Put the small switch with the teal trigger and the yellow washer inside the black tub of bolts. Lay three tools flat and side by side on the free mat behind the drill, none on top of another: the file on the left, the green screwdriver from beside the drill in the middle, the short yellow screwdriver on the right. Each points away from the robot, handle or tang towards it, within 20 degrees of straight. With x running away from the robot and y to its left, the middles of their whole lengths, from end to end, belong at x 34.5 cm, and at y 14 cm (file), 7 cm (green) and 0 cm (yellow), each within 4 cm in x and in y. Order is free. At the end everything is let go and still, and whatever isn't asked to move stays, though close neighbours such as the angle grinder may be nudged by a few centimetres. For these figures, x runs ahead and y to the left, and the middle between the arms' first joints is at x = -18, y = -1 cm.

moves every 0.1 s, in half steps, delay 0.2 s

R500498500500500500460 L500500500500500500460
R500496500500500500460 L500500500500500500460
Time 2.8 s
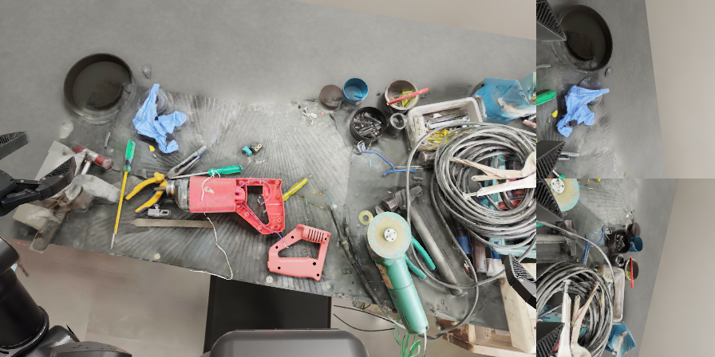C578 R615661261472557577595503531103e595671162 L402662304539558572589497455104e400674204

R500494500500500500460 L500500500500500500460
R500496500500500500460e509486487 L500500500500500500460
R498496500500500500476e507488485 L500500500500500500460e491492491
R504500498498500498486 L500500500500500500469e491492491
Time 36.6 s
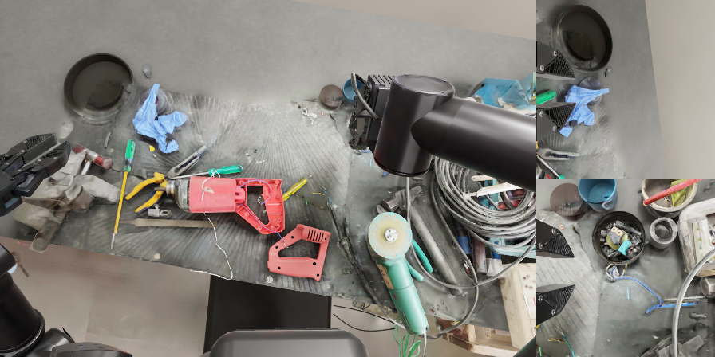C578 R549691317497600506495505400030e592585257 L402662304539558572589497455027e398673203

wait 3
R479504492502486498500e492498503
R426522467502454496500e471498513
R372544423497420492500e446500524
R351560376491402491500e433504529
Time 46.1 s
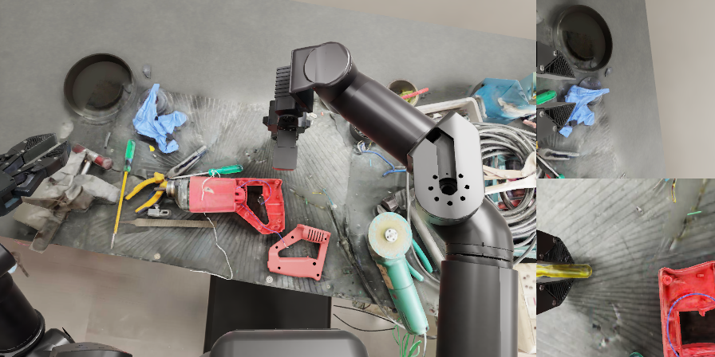C578 R511715323500600501400500508023e562621271 L402662304539558572589497455027e398673203

R500502496
R498504498
R502504498
hold
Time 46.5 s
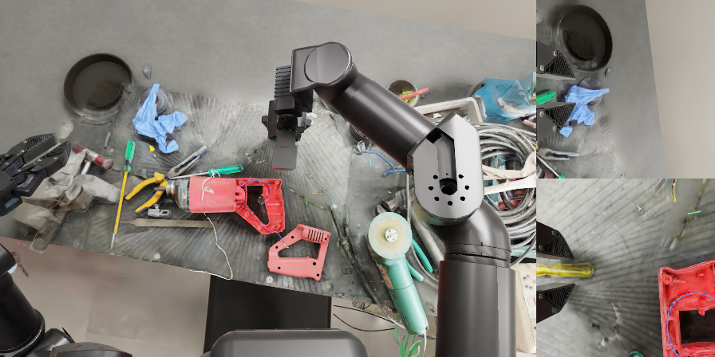C578 R511715323500600500400500508027e562622270 L402662304539558572589497455027e398673203

R500468498
R500436500
R516406502502502502533
R536398500504502502533
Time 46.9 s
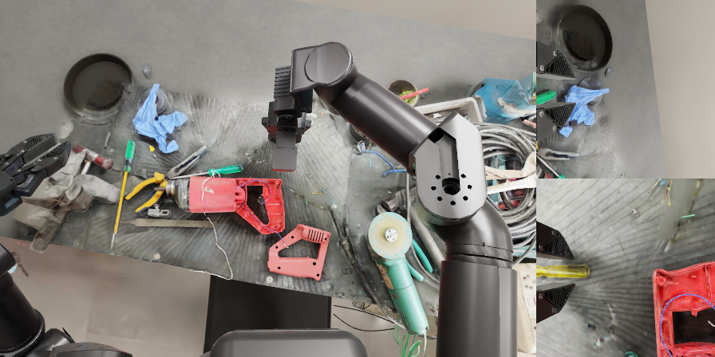C578 R511710321500600499400500507027e565619270 L402662304539558572589497455027e398673203

R560410494504500500534
R569424487502500500519e581464482
R575432484500500500510e582470476
R573434483
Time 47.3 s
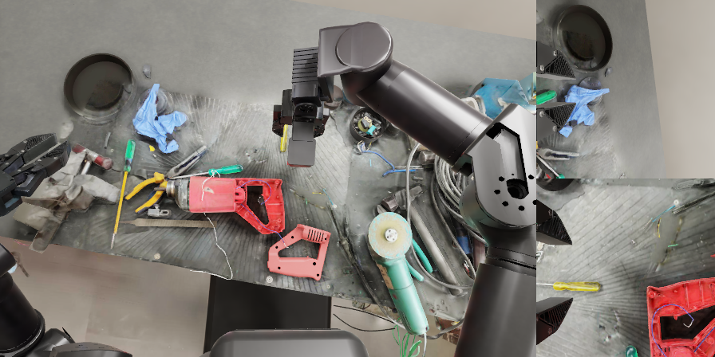C578 R522693319501600500400501508067e578610268 L402662304539558572589497455027e398673203

R575432482
R577432484
R575432484
R575432484
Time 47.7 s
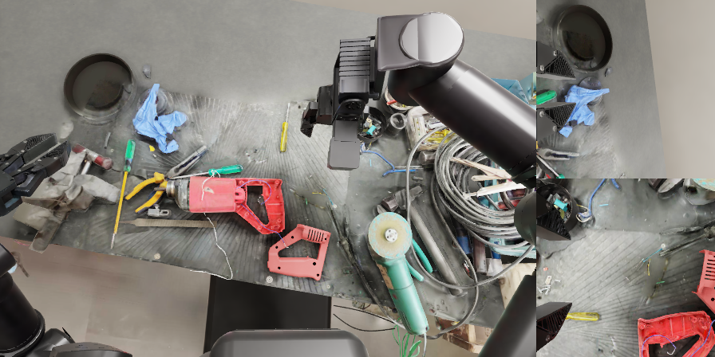C578 R537681314501600499400501508070e592604262 L402662304539558572589497455027e398673203

R575432482
R577434482
R547460491
R516484500e507480489
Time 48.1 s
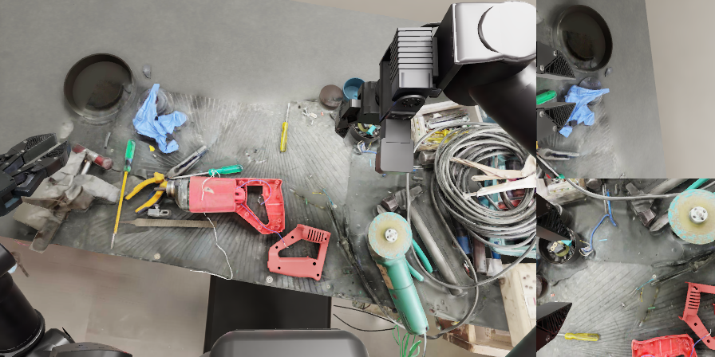C578 R552668310500600499400500507070e602599256 L402662304539558572589497455027e398673203

Re498484498
R500496502
R498496502
R498498502
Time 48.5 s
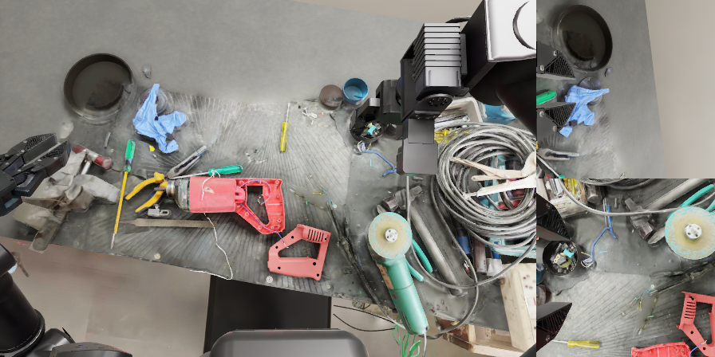C578 R554666310501600500400501508070e604596253 L402662304539558572589497455027e398673203

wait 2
L498500498e496498498
L490504497496500504500e487490495
L475508494491500511500e473476491
L467510489487502515500e460462486
L458510486484504518500e452450483
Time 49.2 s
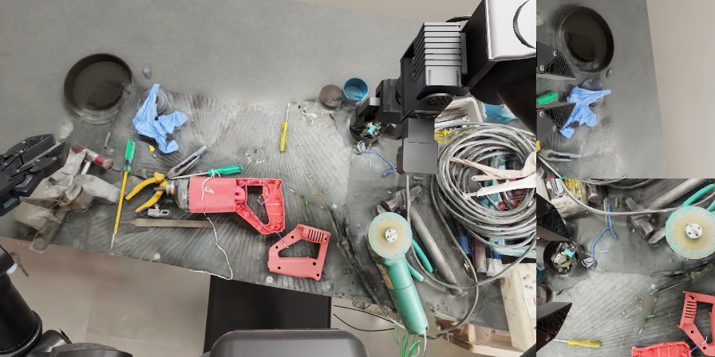C578 R554666310500600500400500508070e604596253 L400663303537561571589499455027e395670202

L450508487482504522500e444436484
L449506489479506526500e440422486
L449502491477508528500e437408492
L453496497475512531500e440398502
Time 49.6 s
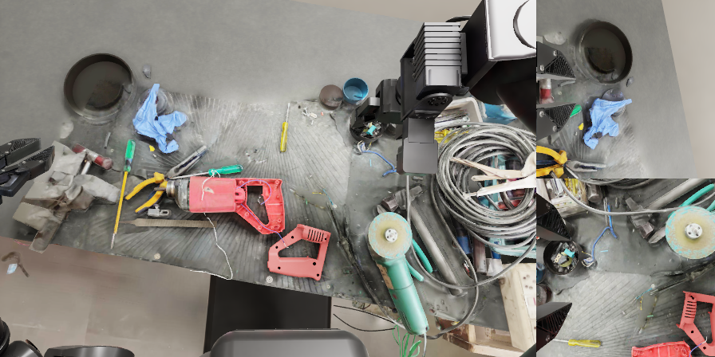C578 R554666310500600500400500508070e604596253 L391664301529573561587506452027e386658200

L458490502475514533500e445388516
L473488513473516533500e453380531
L488488523473518533500e463378550
L508490535471524531500e477380569
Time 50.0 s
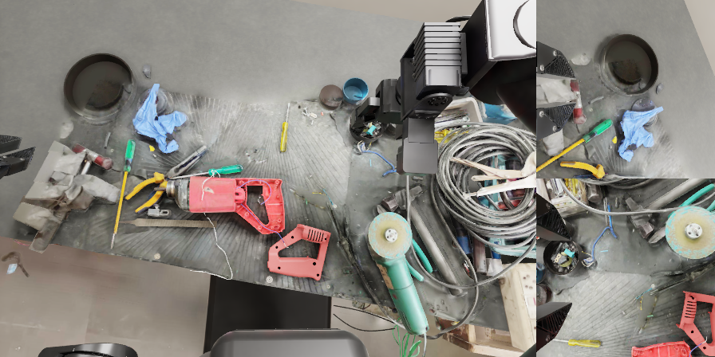C578 R554666310500600500400500508070e604596253 L383662302517587546580515442027e375637204

L529498543471528529500e493386585
L553506551473530527500e508396600
L576520555472532525500e525412612
L600538552470536521500e541428623
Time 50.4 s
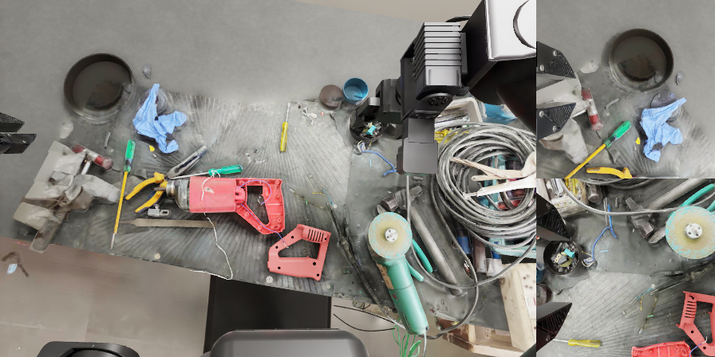C578 R554666310500600500400500508070e604596253 L388660310505596527565517426027e373616219

L617550548472538517500e555446625
L635562539473538511500e567468624
L649574525473538507500e579488621
L660584510472536505500e586504614
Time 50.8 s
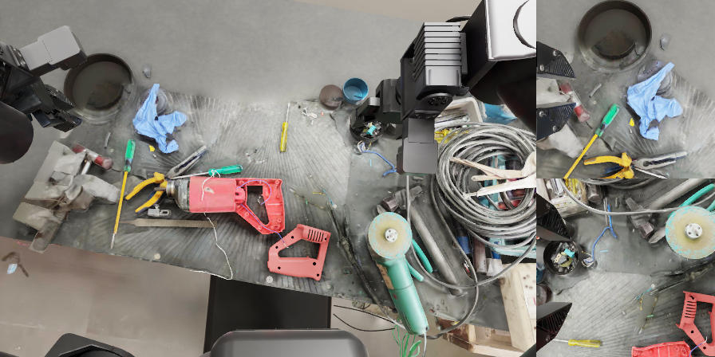C578 R554666310500600500400500508070e604596253 L410669320498600508543508410027e383604242

L664590493472534501500e593518605
L665592477472534497500e594530591
L655588464475532494500e590538575
L646582453477528494500e585542562
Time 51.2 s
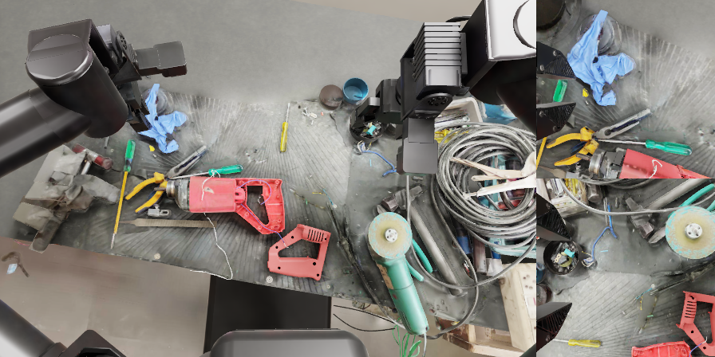C578 R554666310500600500400500508070e604596253 L442685320497599490520490402027e399606262

L629570449477524494500e579542548
L613558448481520494500e570538537
L592546452483514494500e555532527
L567534463487510495500e540526516
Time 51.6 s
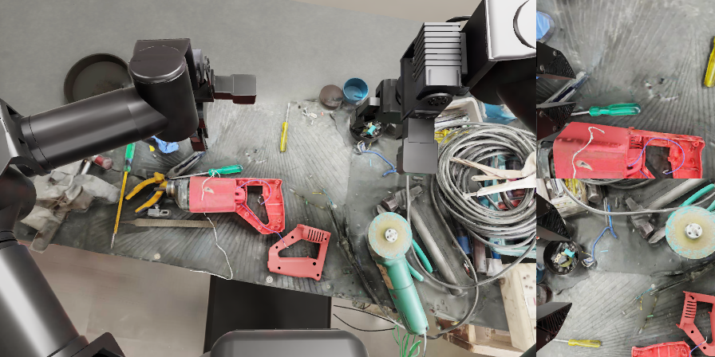C578 R554666310500600500400500508070e604596253 L468699311498597476502476403027e414612272

L540520476494506497500e523516508
L519508486e508506503
L506502497
hold
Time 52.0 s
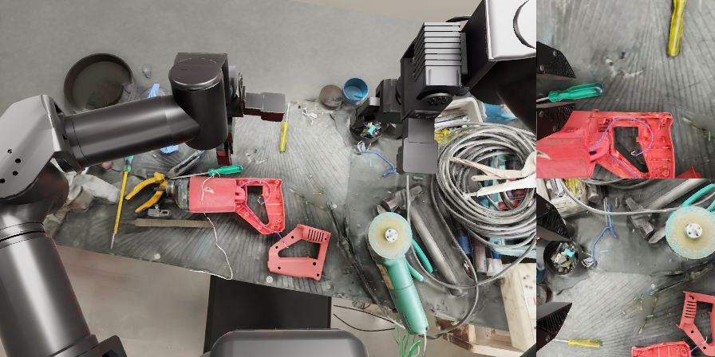C578 R554666310500600500400500508070e604596253 L477703306499596471497471404027e420616275

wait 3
L508512499500492498500e504510502
L520540496502474498500e510534501
L521562486500462500500e516552500
L514554478494470501500e514548501
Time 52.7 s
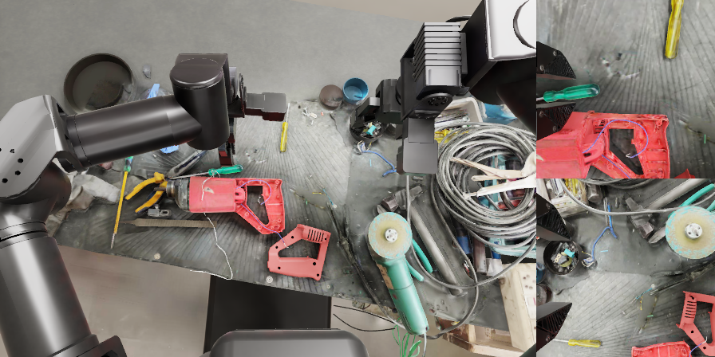C578 R554666310500600500400500508070e604596253 L478705306501596472502472404027e421618275

L507528485496486500500e506526499
L504508496
hold
hold
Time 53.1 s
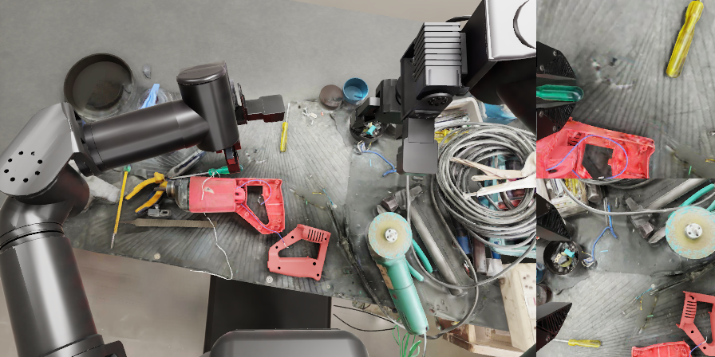C578 R554666310500600500400500508070e604596253 L480714304506596471518471406027e423625275

hold
L502502498
L502504496
L500504496
L500504498
L500504498
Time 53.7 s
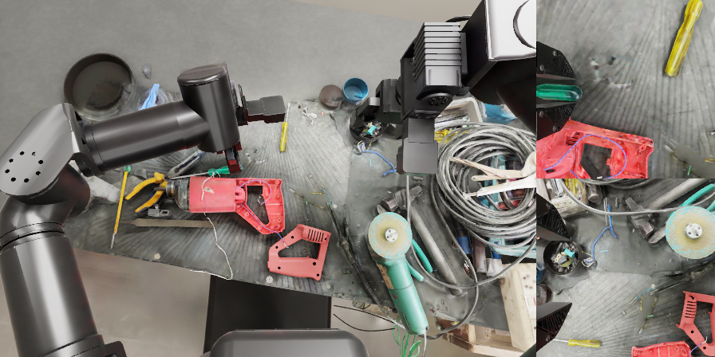C578 R554666310500600500400500508070e604596253 L480714304506596471518471406027e423625275

L500506498
L500506498e502488502
L500506498e502484504
L496502504
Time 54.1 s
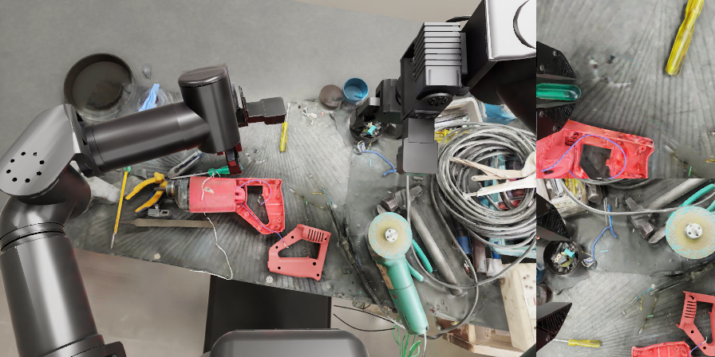C578 R554666310500600500400500508070e604596253 L481715303506595471518470406027e423625275

L496504502
L496504502
L500500500
hold
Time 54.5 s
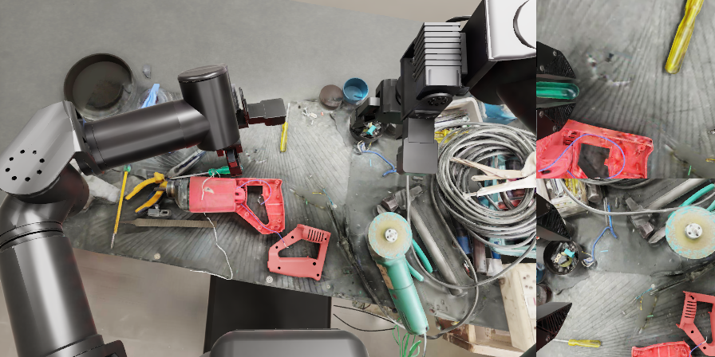C578 R554666310500600500400500508070e604596253 L481715303506596471518471406027e423624276

hold
hold
L500500500500500500481
L500498500500500500481
L500498500500500500485
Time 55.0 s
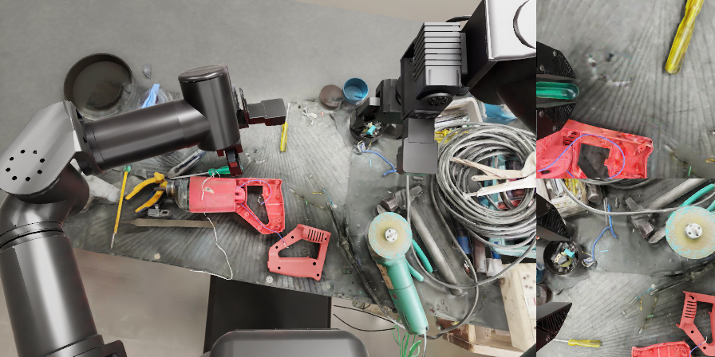C578 R554666310500600500400500508070e604596253 L481715303506596471518471406025e424624276

L500498500500500500490
L504478502503500486490
L510456503505500471490
L513466509504498479490
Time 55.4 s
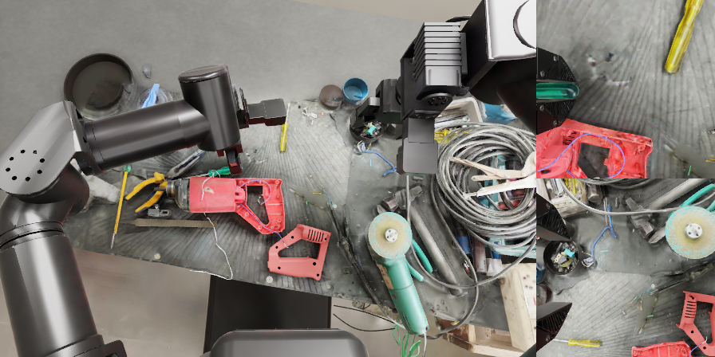C578 R554666310500600500400500508070e604596253 L482714302509595472516470406018e422624275

L519490508
L530500503e527490513
L533498505e531488513
L521496510
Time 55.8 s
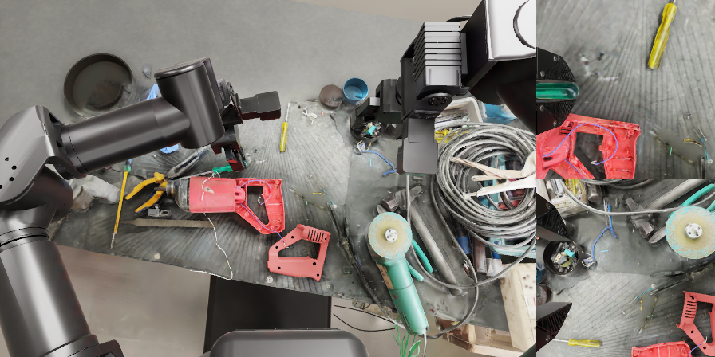C578 R554666310500600500400500508070e604596253 L486710303518595473514470406018e418623274

L521496508
L523498506
L527498505
L524498504
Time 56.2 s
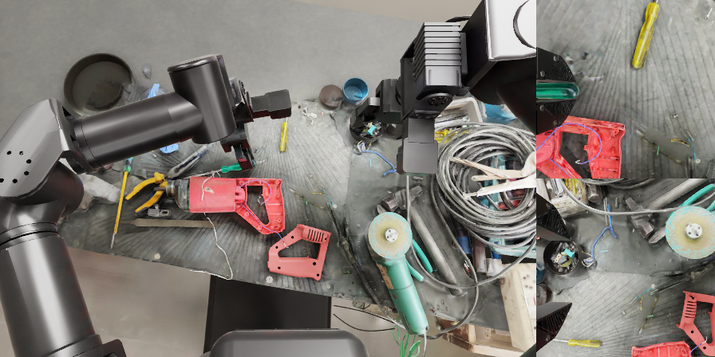C578 R554666310500600500400500508070e604596253 L490709305518595473514471405018e423622276

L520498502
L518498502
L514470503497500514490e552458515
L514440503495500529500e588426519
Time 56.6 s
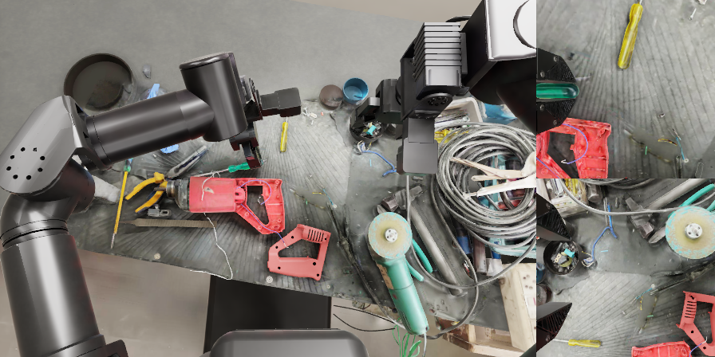C578 R554666310500600500400500508070e604596253 L494709306518595473514471405011e429620277

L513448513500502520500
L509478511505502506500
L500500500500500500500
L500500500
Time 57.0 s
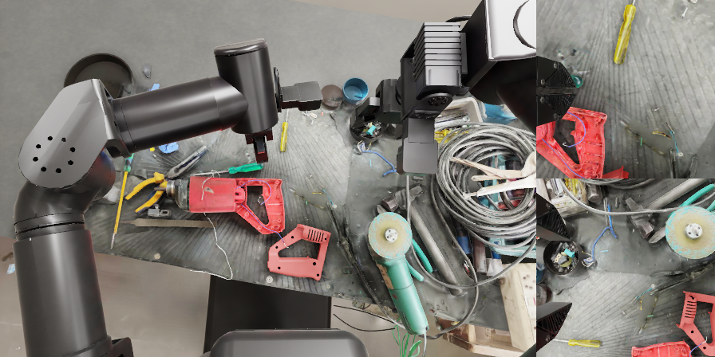C578 R554666310500600500400500508070e604596253 L496702306506596471518471406005e438613279

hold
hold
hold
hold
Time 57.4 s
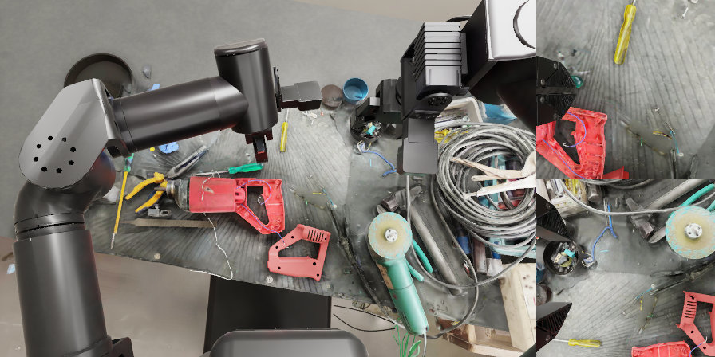C578 R554666310500600500400500508070e604596253 L497702306506595471517470406005e438613279

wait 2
L492504501506500501526
L486506499510502503526
L487506493508502501520
L489508495506502501508
L489508495506500501500e488488497
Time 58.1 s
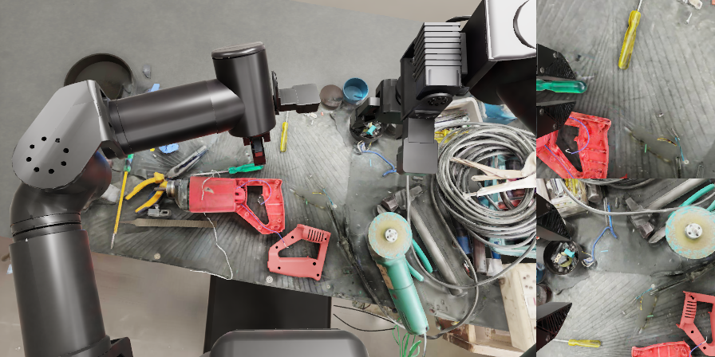C578 R554666310500600500400500508070e604596253 L494702306504597477517476404029e436613279

L491506495506500501500e490484497
L490500501506502501500
L492502501
L492504497504500500500
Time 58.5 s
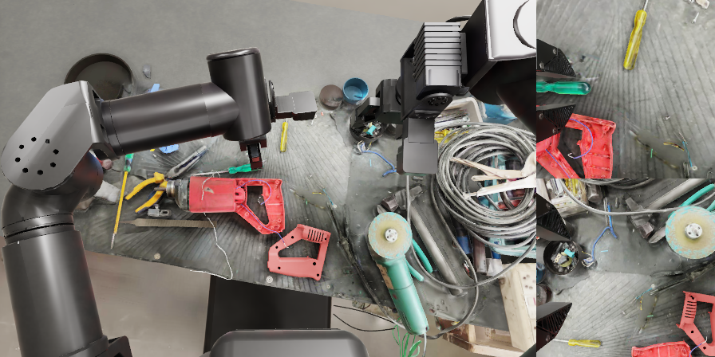C578 R554666310500600500400500508070e604596253 L493704306503598481517481403031e434612279

L492504499506500501500
L495504494e498480498
L495504494502502500500e500474498
L488500505506502503500
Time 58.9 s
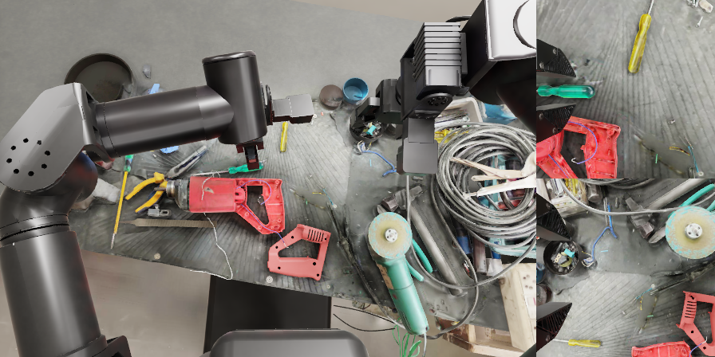C578 R554666310500600500400500508070e604596253 L492705305504598483516482403031e432612278

L494500501506502501500
L494504499
L496504496502500500500e496484498
L494504497504500502500e498480498
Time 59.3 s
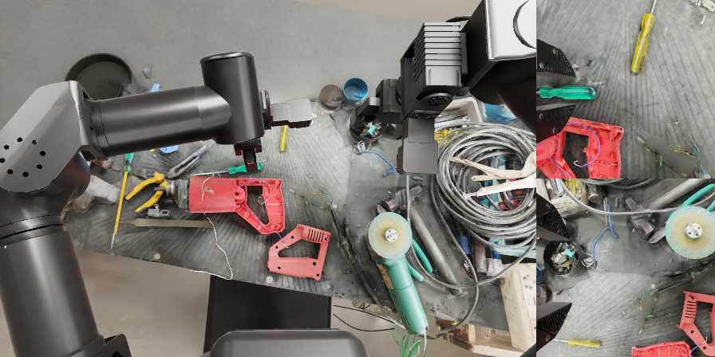C578 R554666310500600500400500508070e604596253 L490705306502599487515487402031e431609278

L490500503506500503500
L496502498504502502500
L496502496
L498502496e498486498
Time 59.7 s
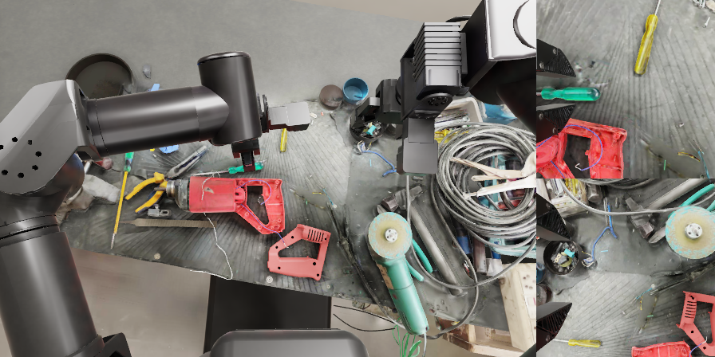C578 R554666310500600500400500508070e604596253 L489706306501600490515490402031e431607278

Le500486498
hold
hold
hold
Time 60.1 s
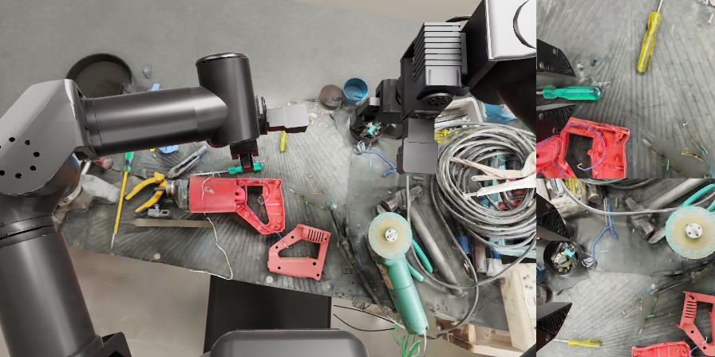C578 R554666310500600500400500508070e604596253 L488706305501599490515490402031e430606278

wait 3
L500502500
L500506500
L502508498
L502508498
L502508498e504488500
L500508500e504486500
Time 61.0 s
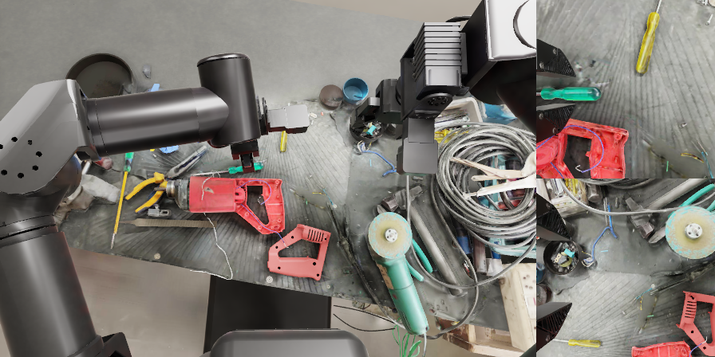C578 R554666310500600500400500508070e604596253 L488707305501599490515490402031e431606278

L496504504
L500504502
L500506500
L500508498
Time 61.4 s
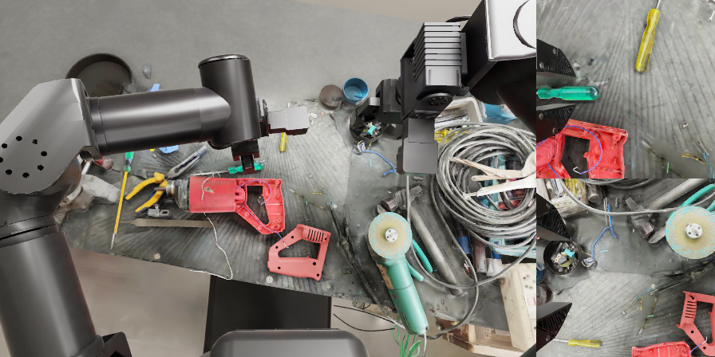C578 R554666310500600500400500508070e604596253 L489708305501600490515490402031e432605278

L500508500
L500508500500498500500
L500508500
L502508498e504492500
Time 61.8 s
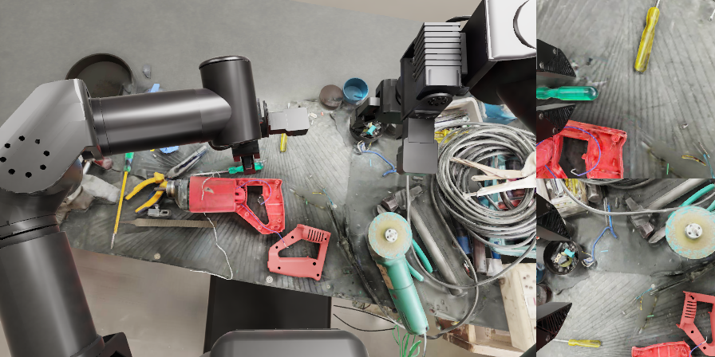C578 R554666310500600500400500508070e604596253 L489710305501600490516490402031e432605278

L502508498e504490500
L498506502
L500504502
L500506500
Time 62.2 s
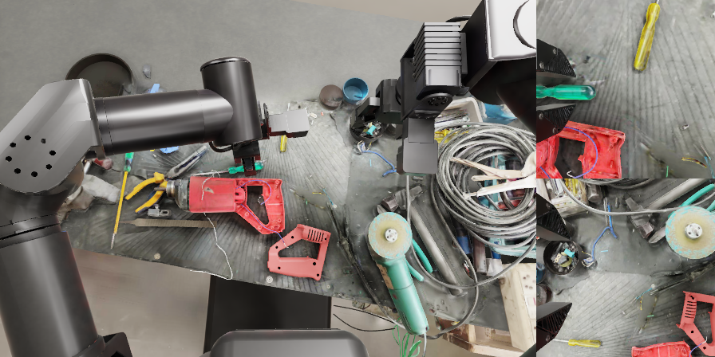C578 R554666310500600500400500508070e604596253 L489711305501599490516490402031e433605278

L500508498
L500508500
L500508500
L500508500
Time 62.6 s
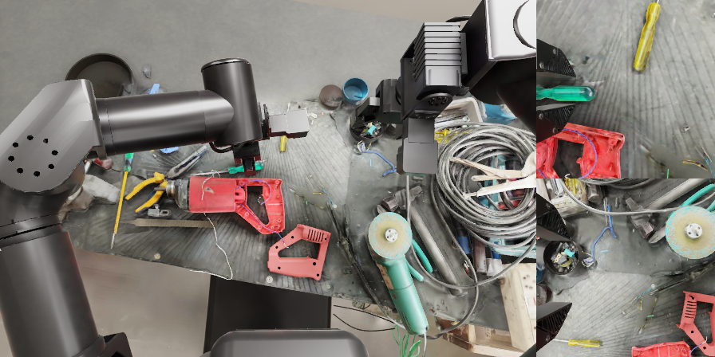C578 R554666310500600500400500508070e604596253 L489712305501600490516490402031e433606278

L498508502
L498508504
L498506502
L500506502
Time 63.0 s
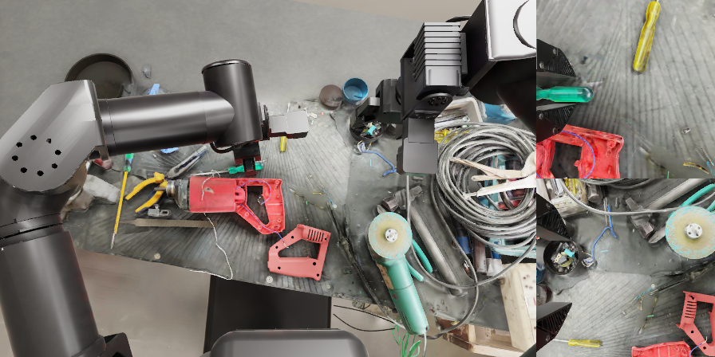C578 R554666310500600500400500508070e604596253 L489714305501600490516490402031e433607278

L498506504
L498506502
L498506502
L498506502
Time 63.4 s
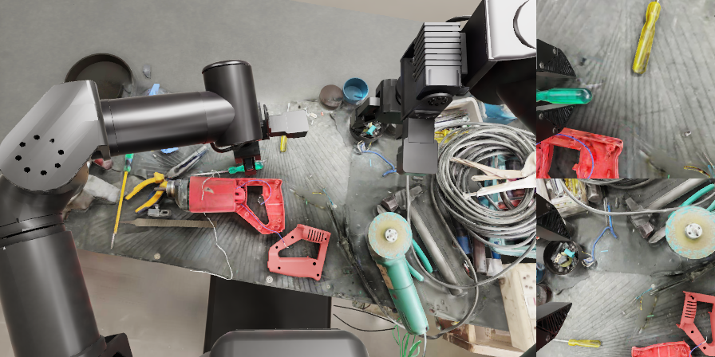C578 R554666310500600500400500508070e604596253 L489715306501599490516490402031e434607278

L498506502
L500504502
L500504502
L500506502
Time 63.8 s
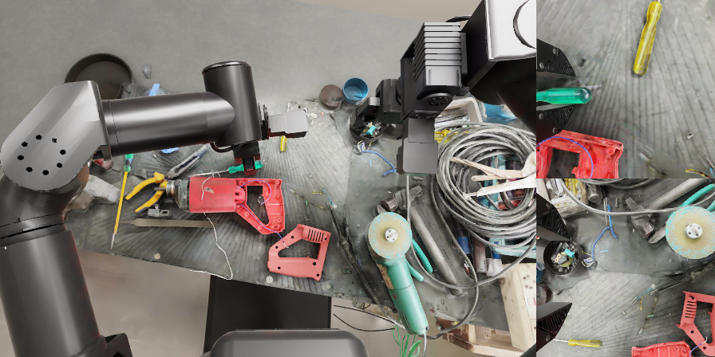C578 R554666310500600500400500508070e604596253 L489716306501599490516490402031e434608279

L498506500
L498506500
L498506500
L500500500
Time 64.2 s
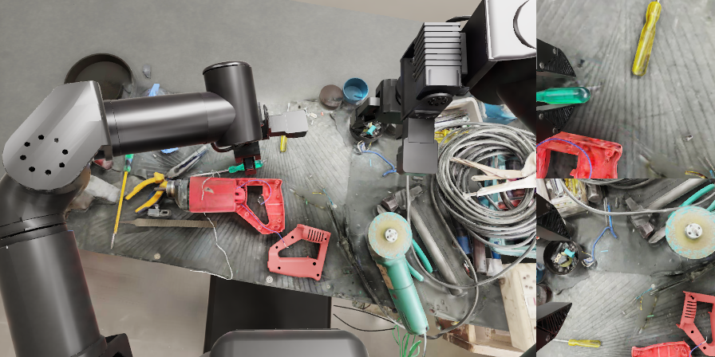C578 R554666310500600500400500508070e604596253 L489716306501599490516490402031e434608279

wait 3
L500500500500500500475
L500500500500500500475
L500500498500500500481
L500500498500500500489
L500500498500500500489
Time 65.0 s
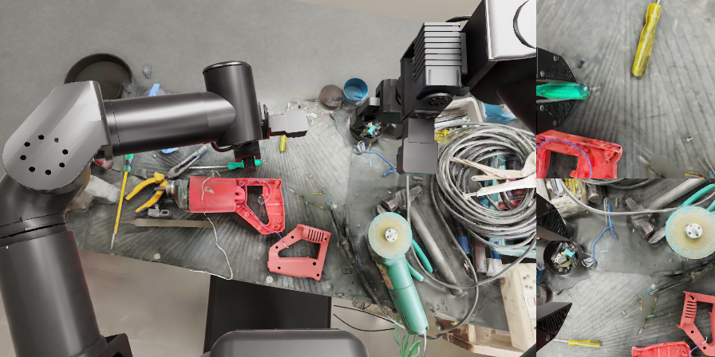C578 R554666310500600500400500508070e604596253 L489716306501600490516490402018e434608279

L500500498500500500489
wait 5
L525474510
L548448517
L544444522
L518458514
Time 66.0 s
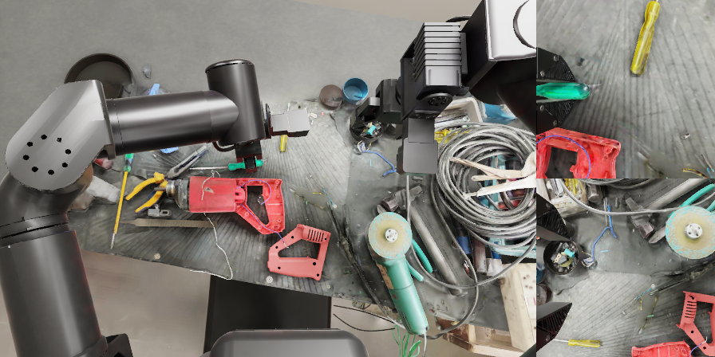C578 R554666310500600500400500508070e604596253 L493712307501599489516489402018e436606279

L499474510500516500490
L501480512500534500490
L495486515502540502490
L495486513502540500490
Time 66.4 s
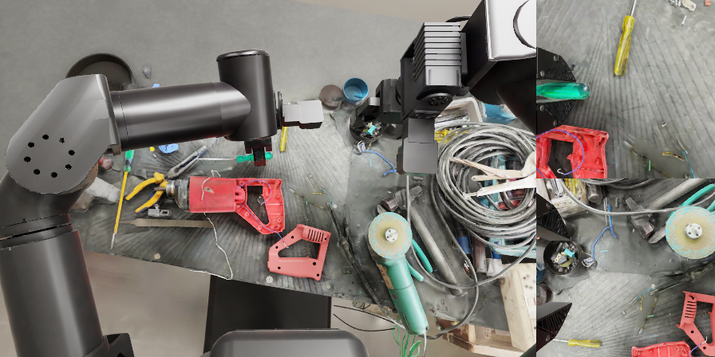C578 R554666310500600500400500508070e604596253 L495706309501599489504489401018e439601278

L493486515502538500490e489486495
L491486515502538502490e488490497
L495488513502538500490
L495486513500538500490
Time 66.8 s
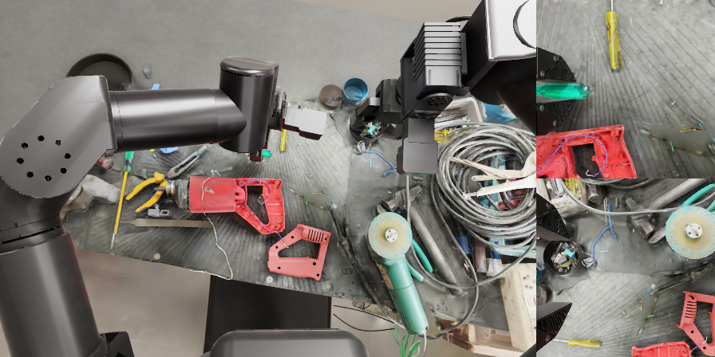C578 R554666310500600500400500508070e604596253 L495704311497599490475489404018e438597277

L493490511500522500490
L495494509
L499496506
L500496504
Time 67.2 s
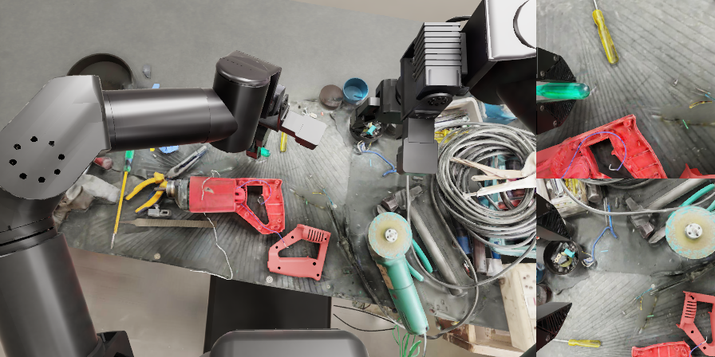C578 R554666310500600500400500508070e604596253 L494703312496599490460489409018e437596277

L500498504
L501498506
L500498504
hold
hold
